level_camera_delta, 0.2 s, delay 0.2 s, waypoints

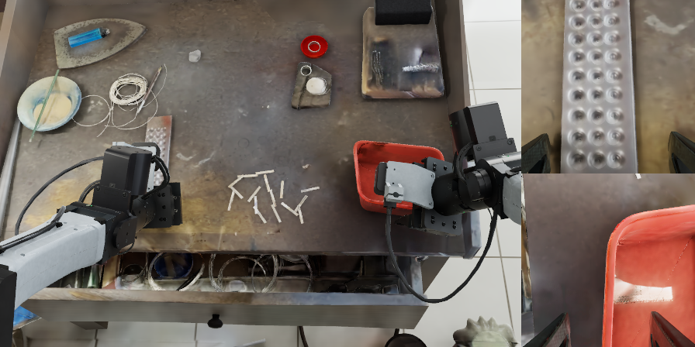R 150 800 334, -49 85 21, 14 -17 98, 50. L -257 840 380, 0 83 55, 100 1 0, 75. Camera 859, -8 89 44, 100 9 0

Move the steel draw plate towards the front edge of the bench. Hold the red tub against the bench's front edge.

R497514504498503498500 L497503506499500499499
